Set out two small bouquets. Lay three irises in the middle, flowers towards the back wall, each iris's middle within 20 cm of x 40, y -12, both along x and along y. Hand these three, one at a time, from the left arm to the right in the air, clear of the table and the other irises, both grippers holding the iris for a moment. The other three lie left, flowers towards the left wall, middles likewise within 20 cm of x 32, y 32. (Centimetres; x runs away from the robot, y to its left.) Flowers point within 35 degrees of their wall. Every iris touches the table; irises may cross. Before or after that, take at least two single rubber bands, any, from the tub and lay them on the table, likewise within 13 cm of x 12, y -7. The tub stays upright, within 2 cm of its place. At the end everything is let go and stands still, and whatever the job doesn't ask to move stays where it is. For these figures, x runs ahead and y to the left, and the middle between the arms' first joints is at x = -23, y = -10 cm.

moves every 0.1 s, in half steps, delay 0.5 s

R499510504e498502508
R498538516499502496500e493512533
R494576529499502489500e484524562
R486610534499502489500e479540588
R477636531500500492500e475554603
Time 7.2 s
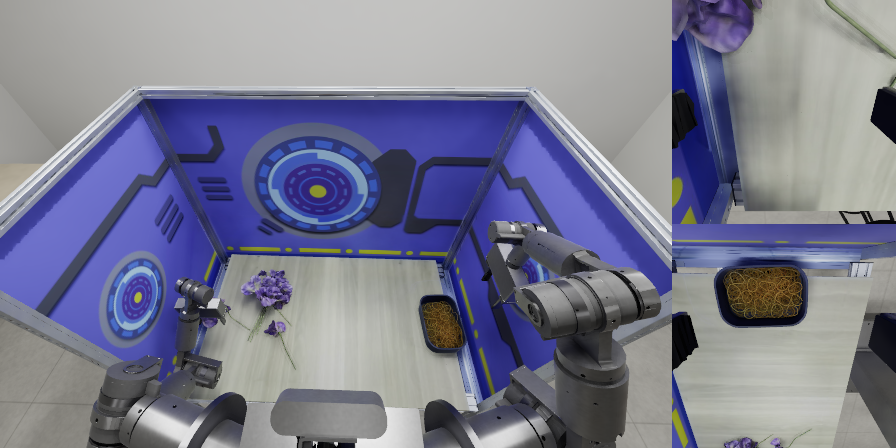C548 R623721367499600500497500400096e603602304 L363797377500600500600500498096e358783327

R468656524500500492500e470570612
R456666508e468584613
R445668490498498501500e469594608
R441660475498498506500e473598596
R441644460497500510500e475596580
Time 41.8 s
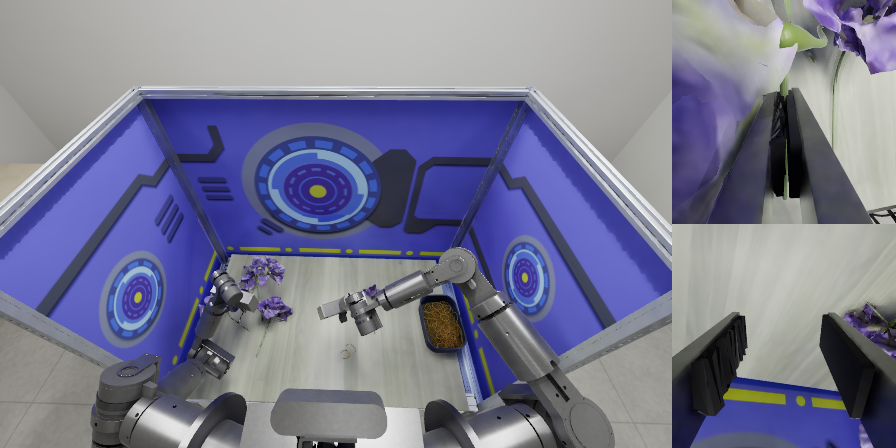C548 R488771379478593531409492460041e576659354 L398785386502600509595501468002e370775340

hold
L501526502499500498500e494512484
L500586506494498498500e489534451
L490630505491498504500e485546429
L486608498493500504500e485536442
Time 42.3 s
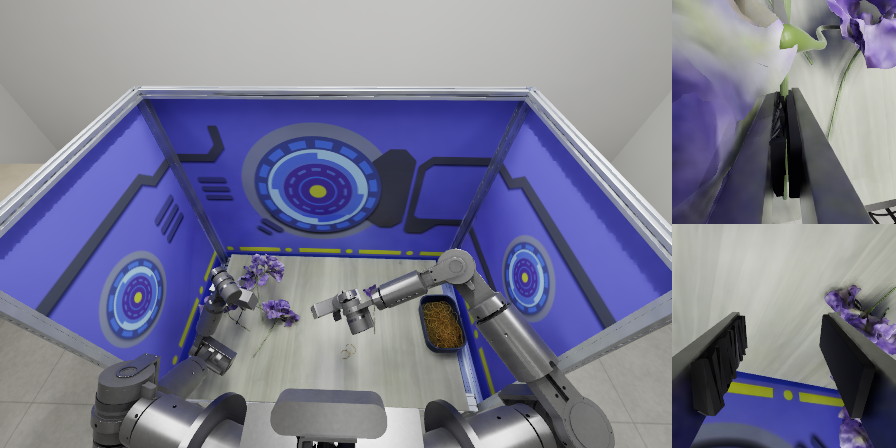C548 R487770378478592531409492459041e574659353 L398784387502600509595501468002e371775340

L491546493e493514475
L497508495
hold
hold
hold
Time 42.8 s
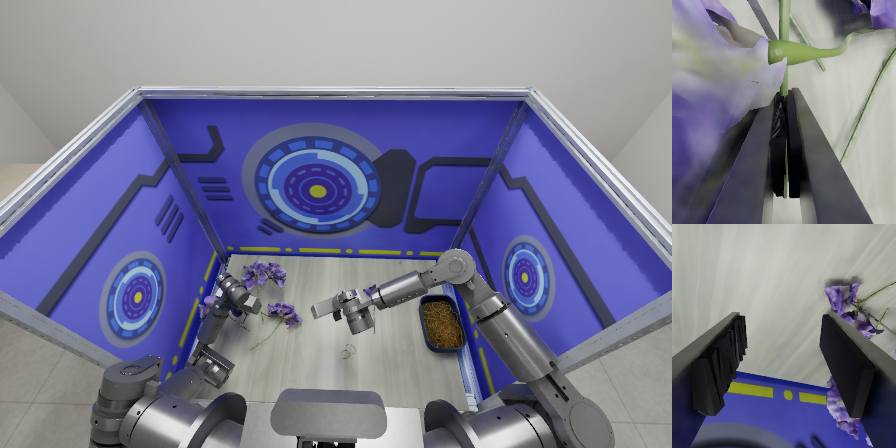C548 R487770378478592531409492459041e574659353 L397805388502600506595500469002e369780332

L500502500
L500504500
L500504500
L500504500
L500506500
L500506500
L500504500
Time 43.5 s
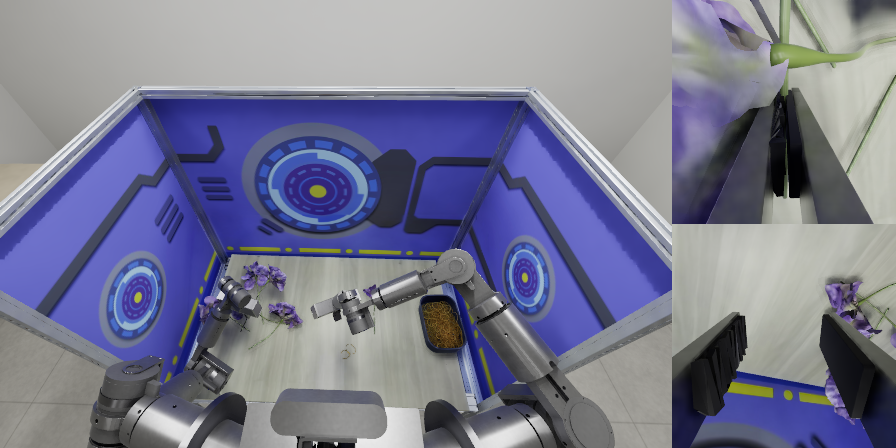C548 R487770378478592531409492459041e574659353 L397807388502600505595500469002e368782329

L500504500
L501506498
L501506498
L500504500
L500504500
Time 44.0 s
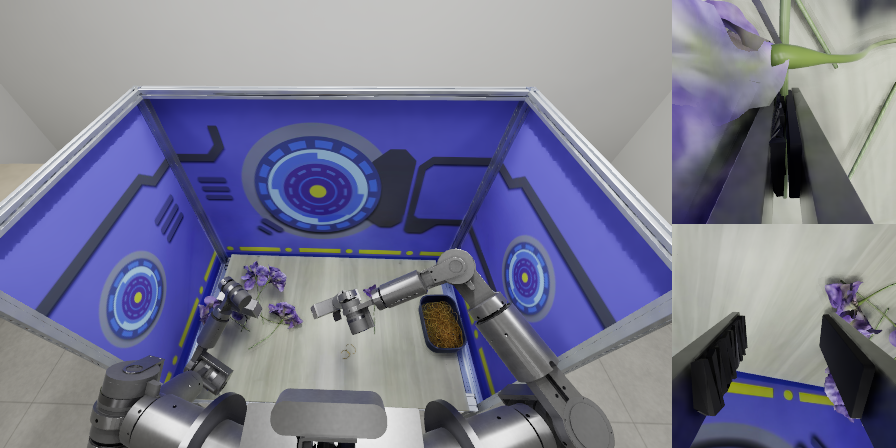C548 R487770378478592531409492459041e574659353 L397808388502600505595500469002e368782329

L500506500
L500506500
L500504500
L500504500500498500500
L501506498
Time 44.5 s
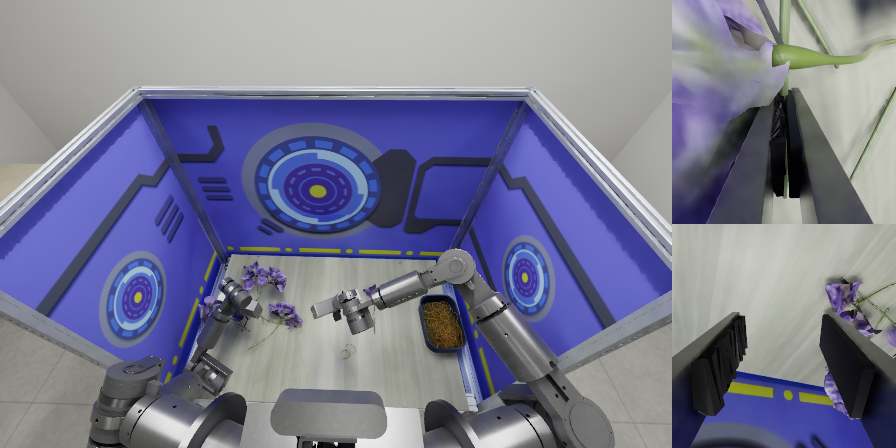C548 R487770378478592531409492459041e574659353 L397809388502600505595500469002e367783328

L501506498
L500504500
L500504500
L500504500
L501504498
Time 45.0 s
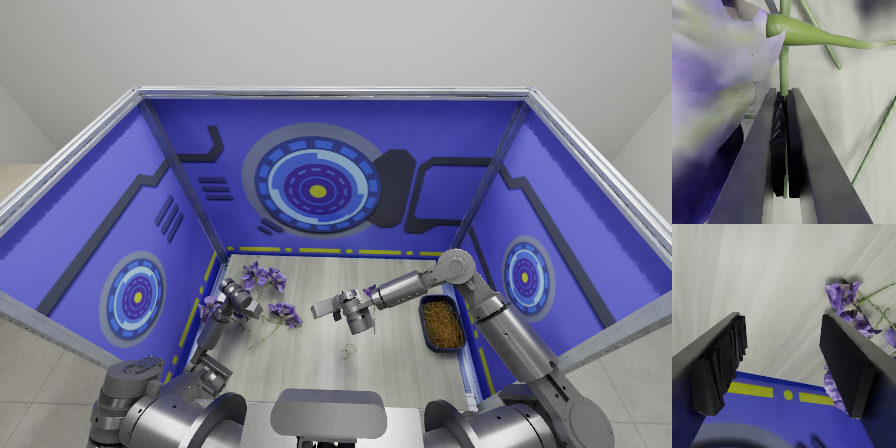C548 R487770378478592531409492459041e574659353 L397810387501600505595500470002e367783327

L501506498
L502506499
L502504499e511502497
L500504500
L501506498
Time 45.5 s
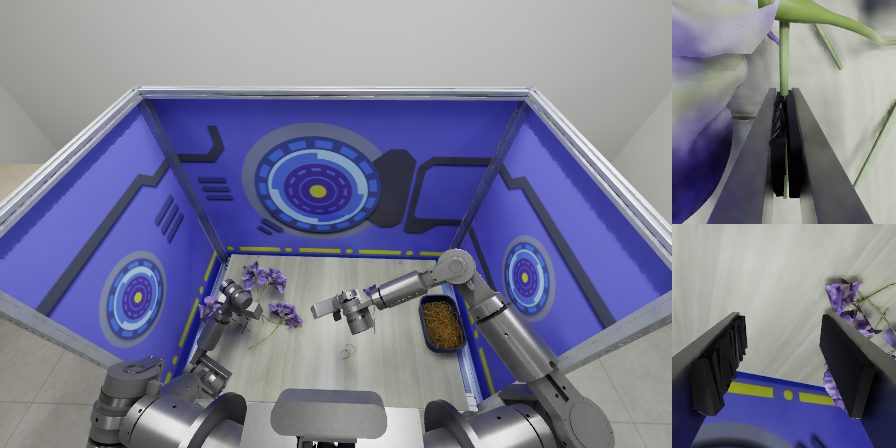C548 R487770378478592531409492459041e574659353 L397811387502600505595500470002e367783326

L501506498
L501504498
L501504498
L502504501
L502504501499498502500
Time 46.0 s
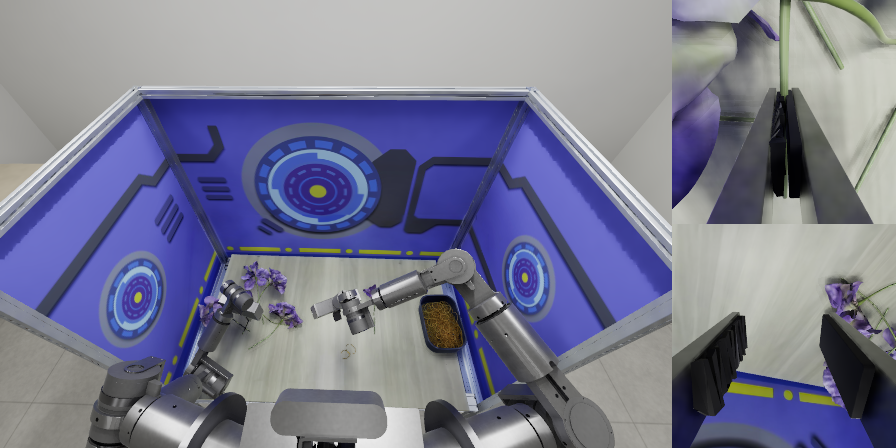C548 R487770378478592531409492459041e574659353 L397813387502600505595500470002e368784325

L501506498
L501506498
L501504498
L502504499
L502506501
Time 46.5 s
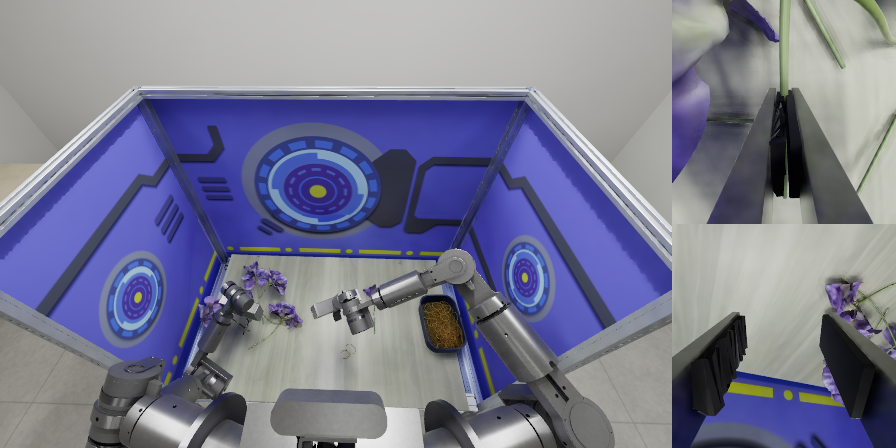C548 R487770378478592531409492459041e574659353 L397814387501600505596501471002e368784324

L500506500
L501504496
L501502496
L503502497498498499500
L503502497
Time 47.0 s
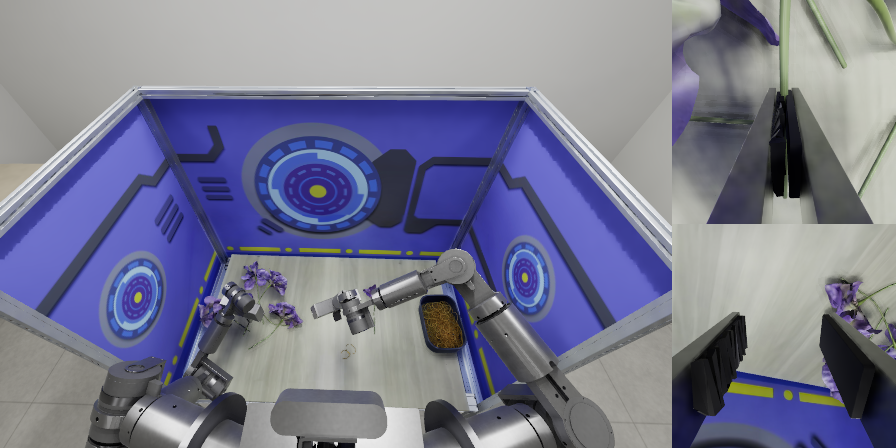C548 R487770378478592531409492459041e574659353 L397815387501600505596501471002e368785324

L503502497
L503504497
L503504497
L501502496
L501502496500498500500
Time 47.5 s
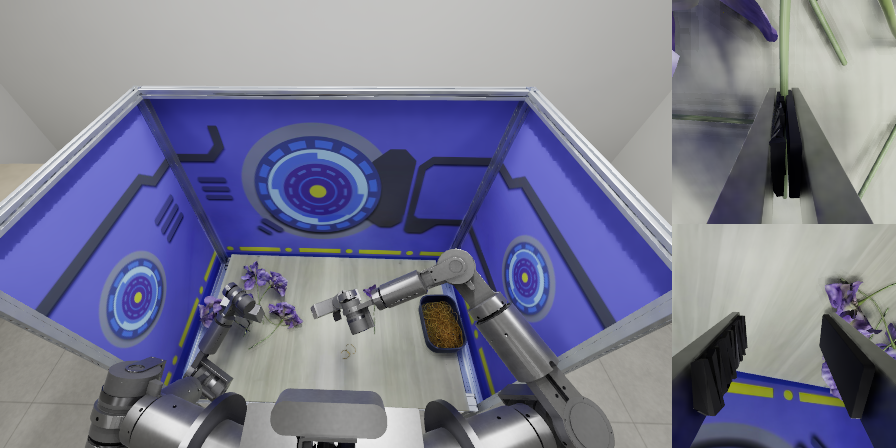C548 R487770378478592531409492459041e574659353 L398816386501600504596500472002e368785323

L503502497
L503502497
L503504497
L503504497
L503502497500498500500
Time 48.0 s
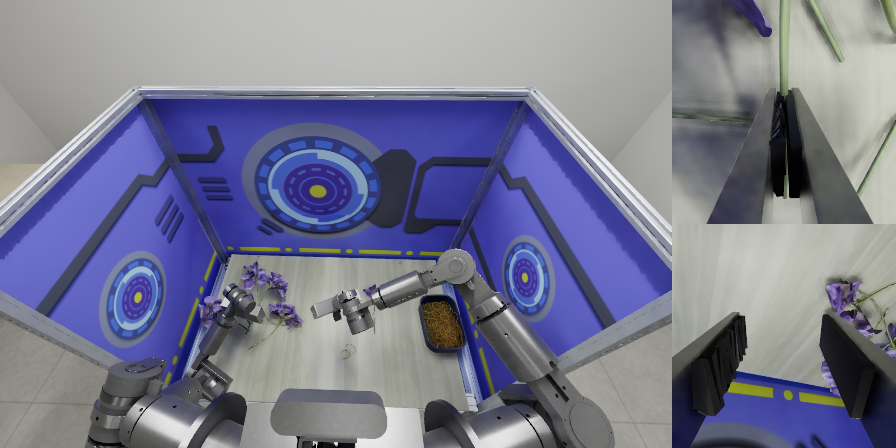C548 R487770378478592531409492459041e574659353 L398817385501600504596500472002e368785322

L503502497
L501504496
L501504496498498499500
L503502497
hold
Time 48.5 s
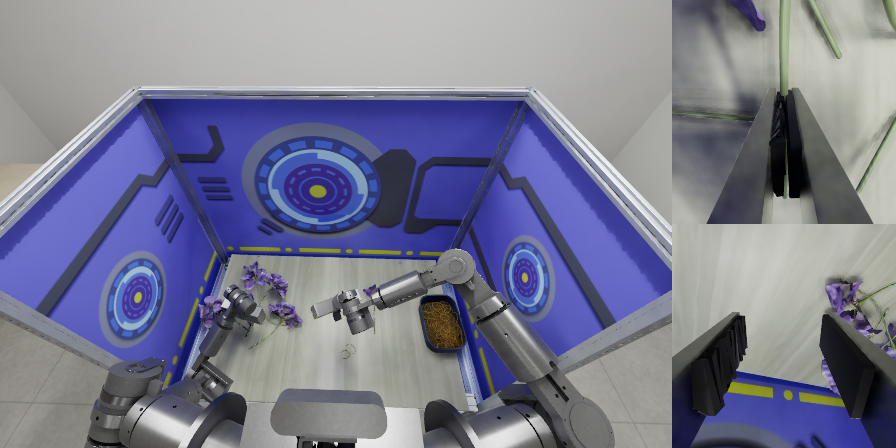C548 R487770378478592531409492459041e574659353 L399817384501600504596500473002e369786322

L503502497
L503502497
L503502497
L503502497500498500500
L503504497
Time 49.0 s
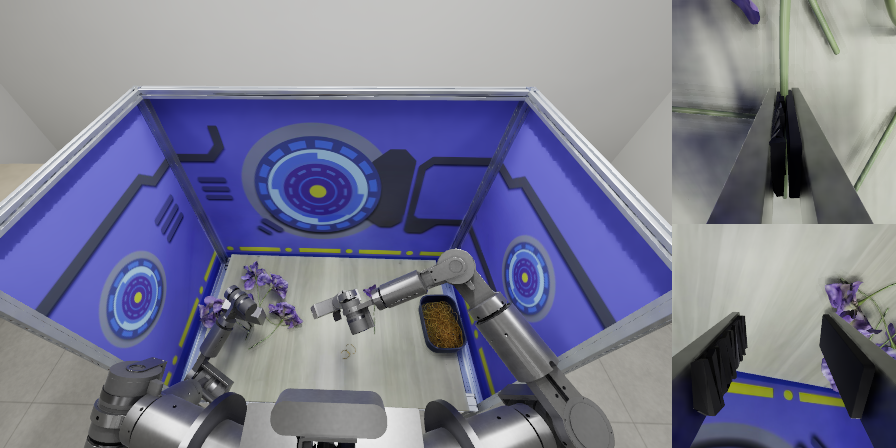C548 R487770378478592531409492459041e574659353 L399818383501600503596500474002e369786321

L503504497
L501502496
L501502496
L504502495500498500500
L504502495e512502495
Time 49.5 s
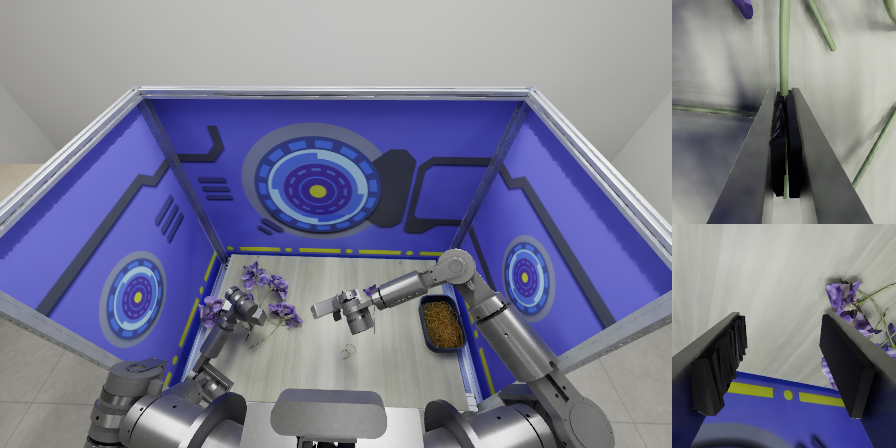C548 R487770378478592531409492459041e574659353 L400818382501600503597500474002e370786320

L503502497
L503502497498498499500
L503502497
L503502497
L503502497
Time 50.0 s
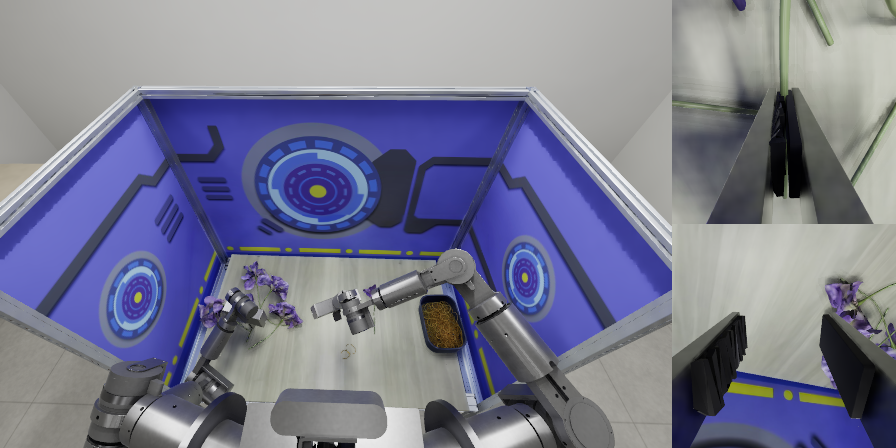C548 R487770378478592531409492459041e574659353 L400819381501600503597500475002e370787319

L503502497
L503504497
L503504497
L501502496499498502500
L501502496
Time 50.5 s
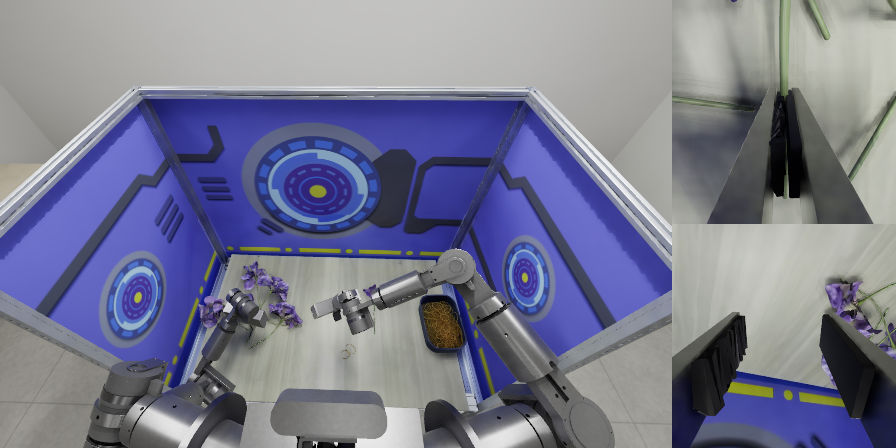C548 R487770378478592531409492459041e574659353 L401819380501600502597500476002e371787318

L503502497
L503502497
L503502497
L503504497
L503504497500498500500
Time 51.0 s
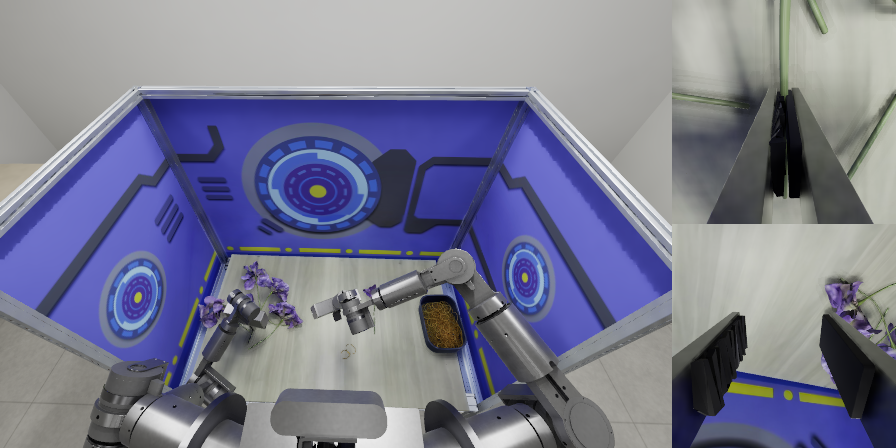C548 R487770378478592531409492459041e574659353 L402820379500600502597501477002e372787317

L501502496
L503502497
L503504497498498499500
L501504496
L503502497
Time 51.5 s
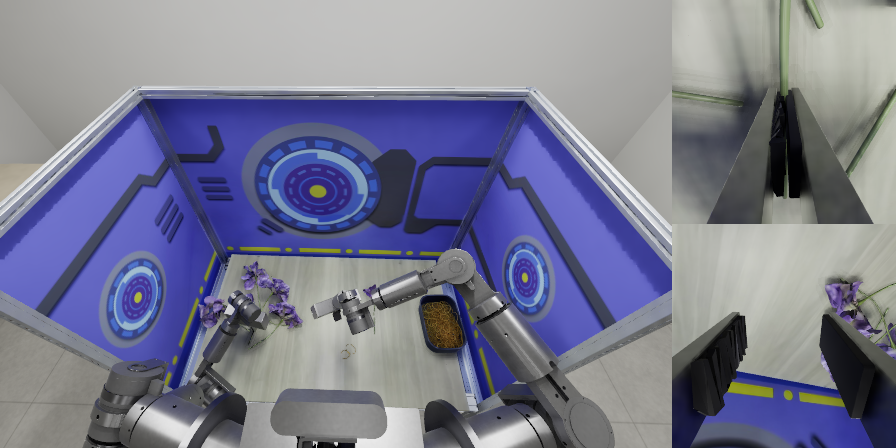C548 R487770378478592531409492459041e574659353 L402821378500600502597501477002e372788317

L503502497
L503502497
L503502497
L503504497500498500500
L501504496
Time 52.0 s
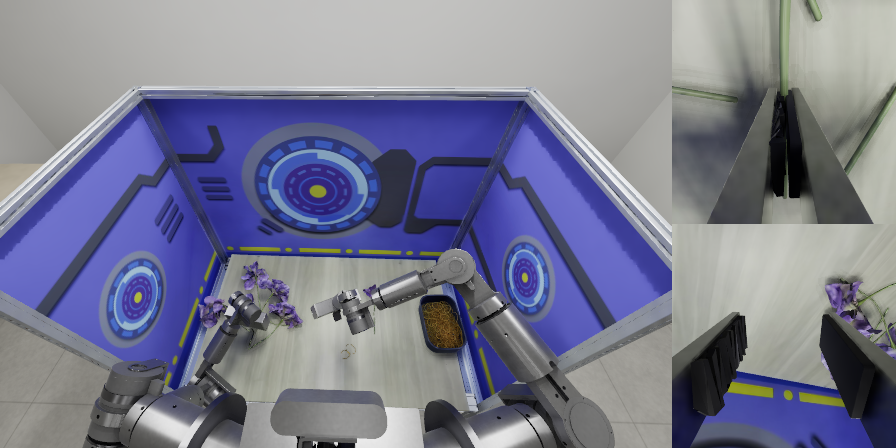C548 R487770378478592531409492459041e574659353 L403821377500600501598500478002e373788316

hold
L502502501
L502504501
L500506500
L501506498498500501500
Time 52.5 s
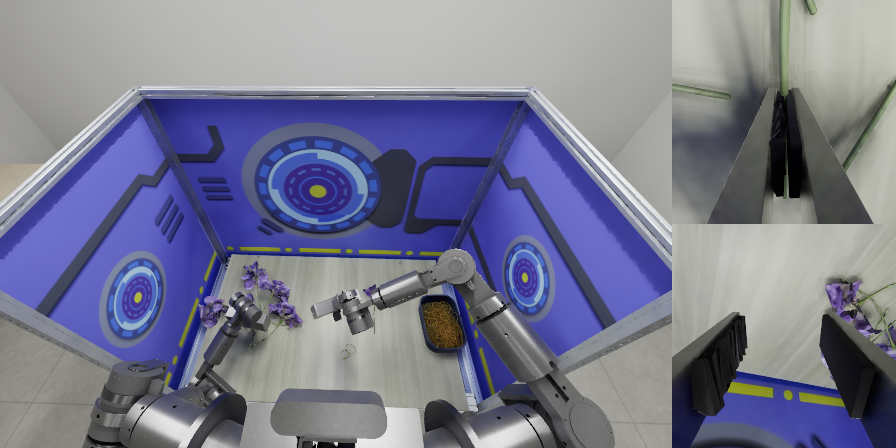C548 R487770378478592531409492459041e574659353 L403822376500600501598500479002e373788315

L501504498e509500498
L502504501
L502506501
L500506500
L500504500
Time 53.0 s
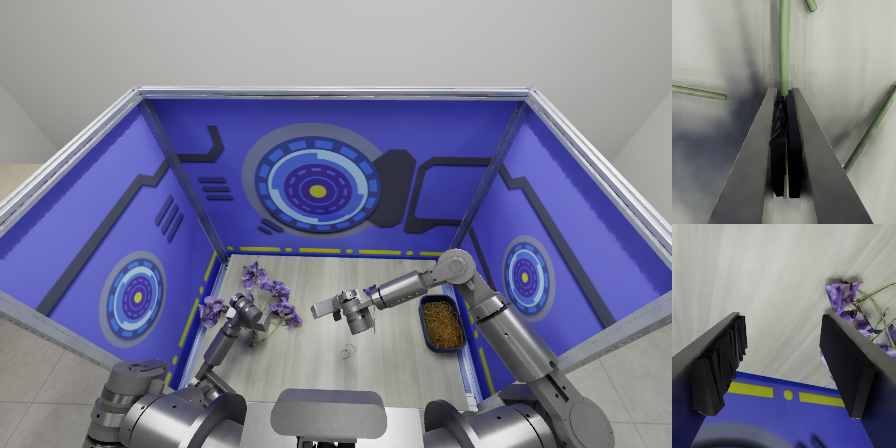C548 R487770378478592531409492459041e574659353 L403823376500600500598501479002e373789314

L501504498
L501504498
hold
hold
hold
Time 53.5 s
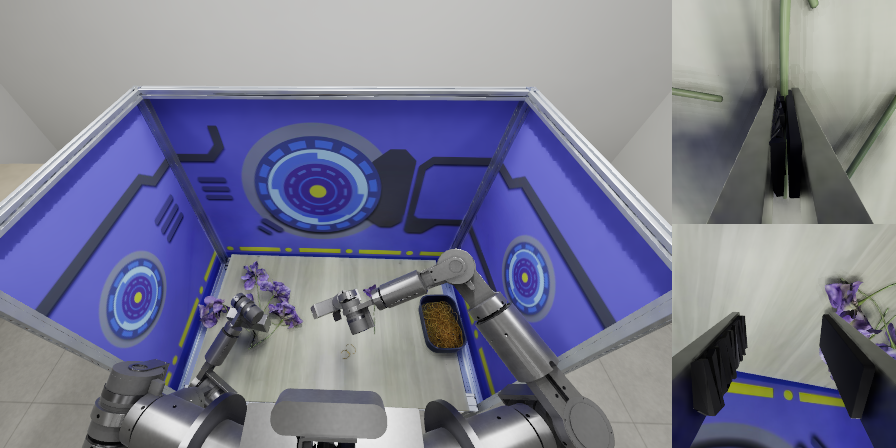C548 R487770378478592531409492459041e574659353 L404824376500600500598500479002e374789314

hold
L500502500498500499523
L500502500498500499523
L502472501500504500507
L504444499500508500500
L516452494500520500500
L524468488500532500500
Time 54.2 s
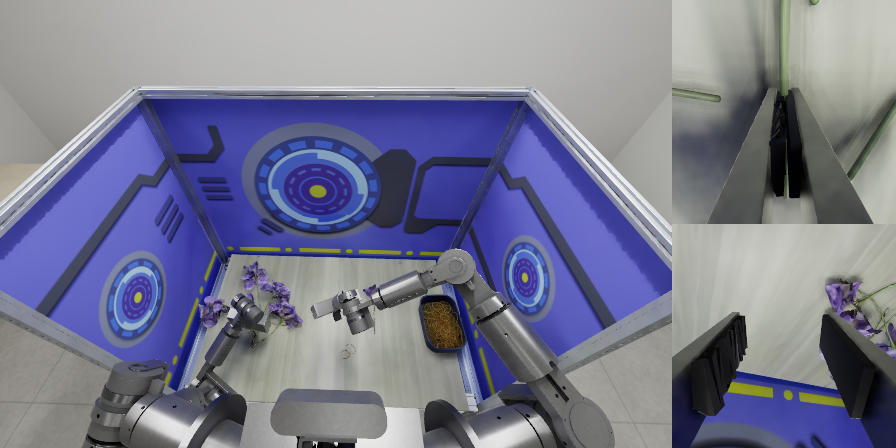C548 R487770378478592531409492459041e574659353 L404825376500600500598500479016e374788315

L525476486501534498500
L524482488501534498500
L522484488498534499500
L522482488498532499500
L522482488500532500500
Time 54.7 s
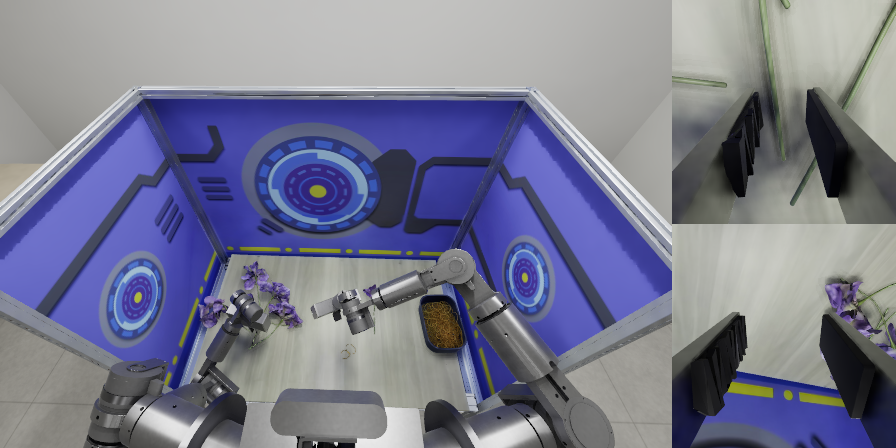C548 R487770378478592531409492459041e574659353 L407815374499600500593501464024e376787319

L523482486500534500500
L512490493500518500500
hold
hold
hold
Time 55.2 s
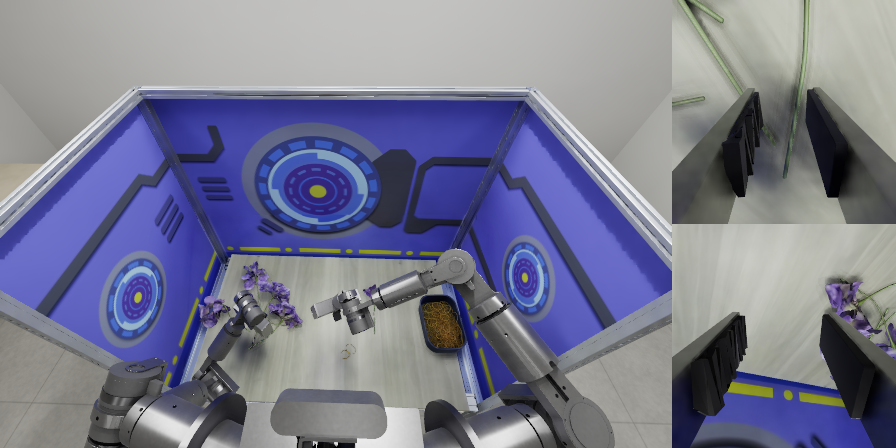C548 R487770378478592531409492459041e574659353 L413810370500600499577500436024e376785322

L500512500
L499524498500502500500
L497528495
L497528495
L497528495500502500500
L497520497
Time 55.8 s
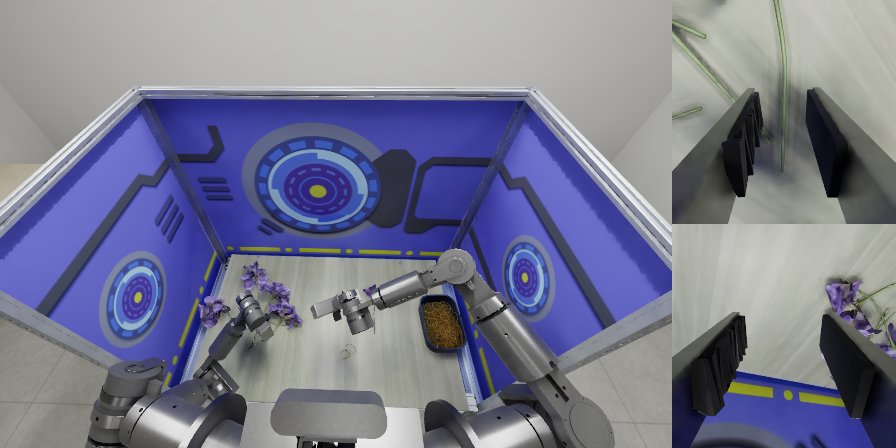C548 R487770378478592531409492459041e574659353 L415810370500600500571500430024e376785322

L497520497499502502500
L497526497
L497528497498504499500
L497528495
L497522495e499506481
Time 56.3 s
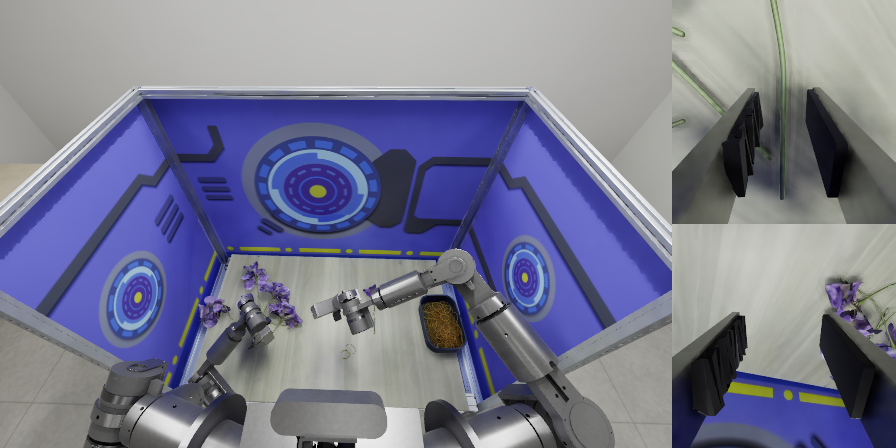C548 R487770378478592531409492459041e574659353 L414817369500600500570500429024e373787318

L497516497e504506485
L500516500
L500510500
hold
L500500500500500500477
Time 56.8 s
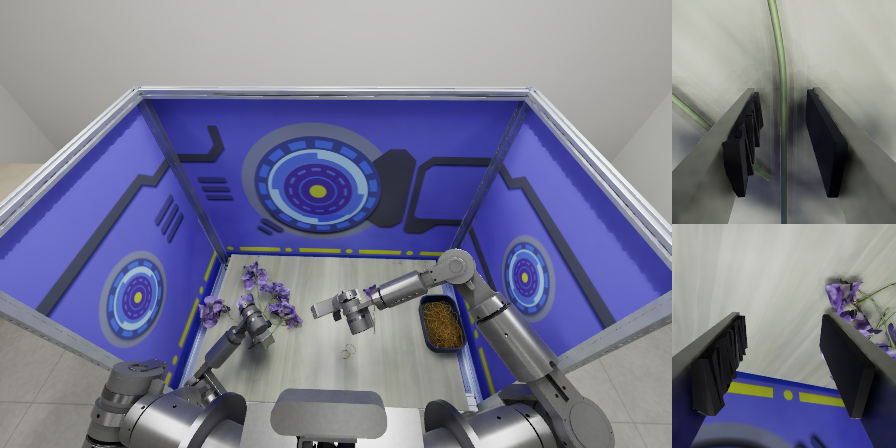C548 R487770378478592531409492459041e574659353 L414823368500600500568500427024e370788315

L500500500500500500477
hold
hold
hold
hold
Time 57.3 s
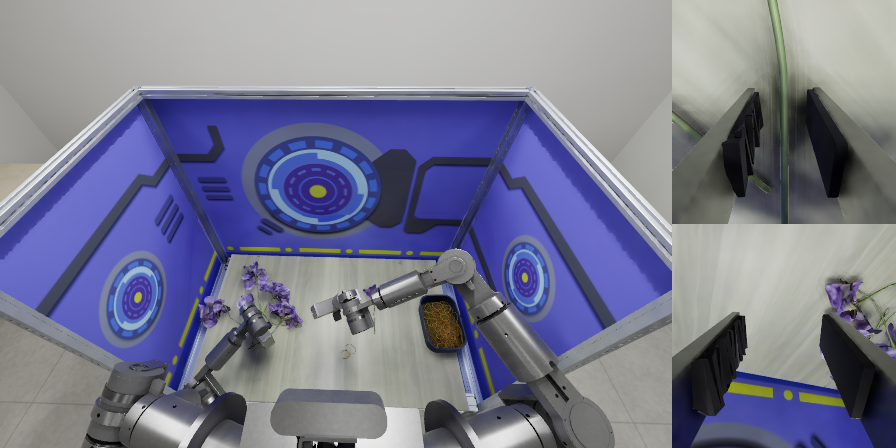C548 R487770378478592531409492459041e574659353 L414825368500600499568500427002e371788314

L500482500
L500464500
L501452502
L501446502
L503440503505500497500
L503434503505500495500
L501424502506500493500
L503414503509500492500
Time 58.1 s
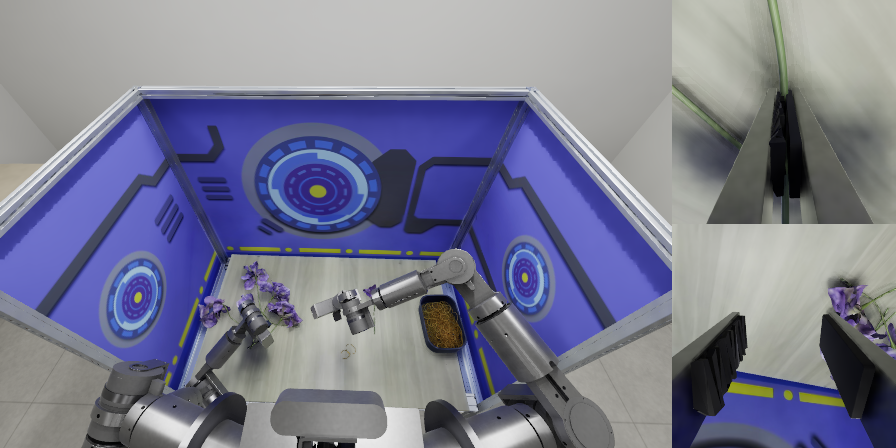C548 R487770378478592531409492459041e574659353 L413819368500600499568500427002e373787317

L503412503507500491500
L503412503507500491500
L505450505505498495500
L503488503
L500500500
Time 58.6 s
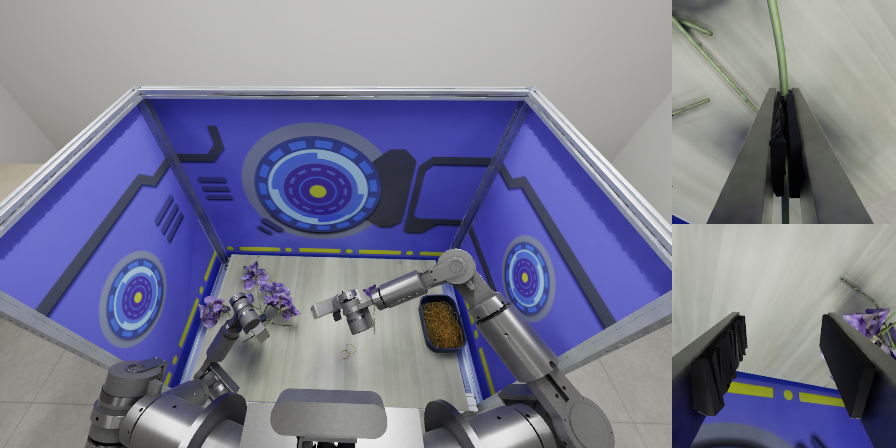C548 R487770378478592531409492459041e574659353 L413799368504600504568500427002e379784324

hold
hold
hold
L504500501e501498502
L515498506499494498500e507496506
